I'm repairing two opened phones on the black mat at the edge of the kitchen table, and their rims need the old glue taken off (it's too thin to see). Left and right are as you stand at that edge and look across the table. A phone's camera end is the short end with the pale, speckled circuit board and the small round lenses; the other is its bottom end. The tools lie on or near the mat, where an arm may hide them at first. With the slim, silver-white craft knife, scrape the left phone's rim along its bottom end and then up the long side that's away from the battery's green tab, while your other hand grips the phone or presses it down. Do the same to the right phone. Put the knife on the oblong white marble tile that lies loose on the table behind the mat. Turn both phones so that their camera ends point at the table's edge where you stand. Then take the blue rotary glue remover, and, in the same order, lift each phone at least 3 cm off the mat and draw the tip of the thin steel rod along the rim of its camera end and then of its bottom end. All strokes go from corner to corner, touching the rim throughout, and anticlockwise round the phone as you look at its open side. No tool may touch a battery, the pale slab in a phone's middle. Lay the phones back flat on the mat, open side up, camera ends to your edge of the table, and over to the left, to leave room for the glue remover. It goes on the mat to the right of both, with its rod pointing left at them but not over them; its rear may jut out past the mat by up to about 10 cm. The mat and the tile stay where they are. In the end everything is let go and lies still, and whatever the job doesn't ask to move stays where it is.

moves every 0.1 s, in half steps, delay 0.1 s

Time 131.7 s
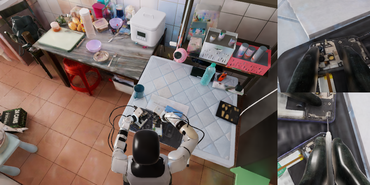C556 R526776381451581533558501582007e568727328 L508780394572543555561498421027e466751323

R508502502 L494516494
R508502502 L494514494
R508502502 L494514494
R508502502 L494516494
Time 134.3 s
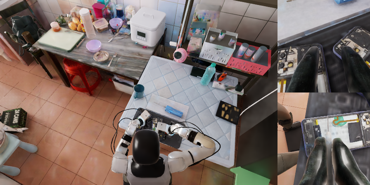C556 R531767349450585518520490598007e584714312 L520776383567551553564494424027e469756317

R486504462500484502493 L534486486506500500500
R490512476500490504493 L526494490506500500500
R490516486500494504493 L522498492506500498500
R492512490 L520494494506500496500
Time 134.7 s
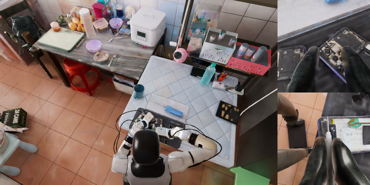C556 R530769344449585515513490599007e584713310 L523777380566553553565495424027e472757315

R492512492 L520492496508502496500
R494512492 L518492498508502496500
R494512492498496502493 L518494496506502496500
R494512494 L518494496506502496500
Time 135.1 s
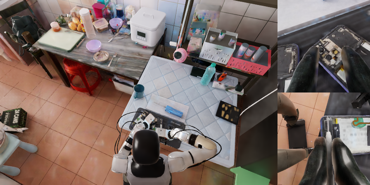C556 R530770344449585515512490599007e584714310 L525779378566553554565495425027e473757314

R494508494 L516490498506502496500
R494502494 L512486502506502496500
R494500492 L510484504506502496500
R494500492 L510484504506502496500
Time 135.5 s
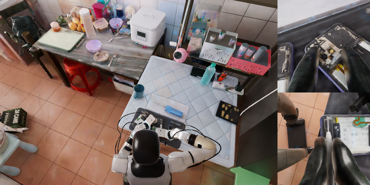C556 R530771344450585515512489599007e584715310 L526780378566553553565495425027e473758313

R494500492 L510482504506502496500
R494500494 L510480504506502496500
R496500496 L508484504506502496500
R496500496 L506486504506500496500
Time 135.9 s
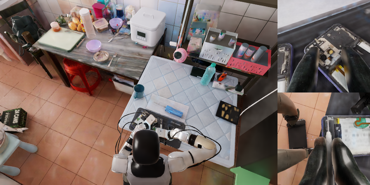C556 R529771343449585515512490599007e584715310 L526779378566552554565495424027e474758313

R496500496 L504490502
L502494500
hold
hold
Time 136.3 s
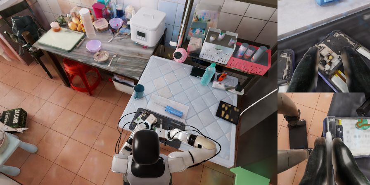C556 R529771343448584514511490599007e584715310 L527778378567550555565496424027e474758313

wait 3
R502504502 L500510500
R504506502500500502493 L498518500
R504508502 L498522500
R506508504502500504493 L498524500
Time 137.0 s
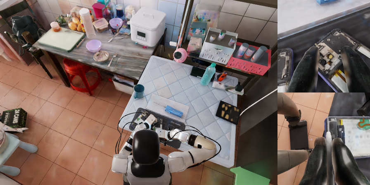C556 R529772342447584513511491599007e584716310 L527779378567550555565496424027e474758313

R506508504 L498524500
R506508504502500504493 L496524500500500504500
R504508504 L496522498
R502510504 L494520498496500504500
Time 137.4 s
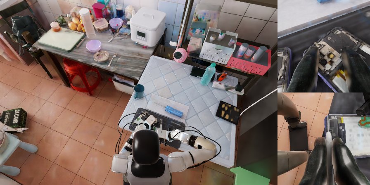C556 R529774342445583514512491599007e584717309 L528780379568548556565497424027e474758312

R500508504 L492520498494498504500
R502504504 L492520496494498506500
R508502500 L492520496494498506500
R510502498 L492520496494498506500
